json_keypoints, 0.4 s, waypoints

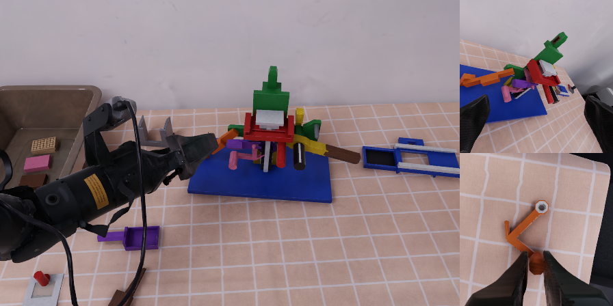R 117 -478 23, 7 -34 -94, -98 -19 0, 13. L 383 86 159, 67 -71 -22, -42 -61 67, 100. Camera 14 18 543, 68 2 -73, -1 -100 -3
{"right": {"points": [109.5, -437.8, 135.8, 133.7, -474.8, 23.0, 101.1, -481.2, 23.0]}, "left": {"points": [302.7, 171.2, 185.4, 357.5, 49.5, 199.4, 408.4, 122.5, 118.7]}}

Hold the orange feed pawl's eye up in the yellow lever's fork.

{"right": {"points": [109.7, -438.2, 147.4, 128.8, -476.4, 34.7, 106.9, -480.9, 34.7]}, "left": {"points": [302.7, 171.3, 185.3, 357.4, 49.5, 199.6, 408.6, 122.5, 118.7]}}
